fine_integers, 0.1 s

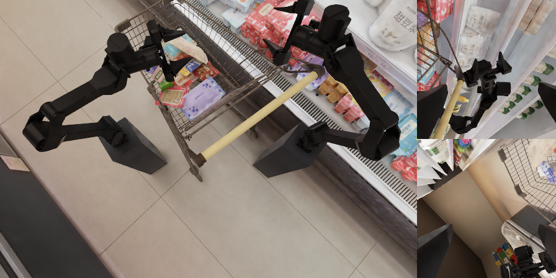R 288 -170 549, 62 73 -28, -58 19 -79, 86. L 216 96 532, 36 -93 0, 32 13 94, 86. Camera -225 16 1149, 24 0 -97, 3 -100 1
28838,-16988,54870,-14782,11277,-718,8600,21589,9607,53188,14663,5554,89,8600

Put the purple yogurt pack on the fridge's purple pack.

24829,-13822,55076,-16658,8692,-1420,8600,21589,9607,53190,14661,5556,86,8576
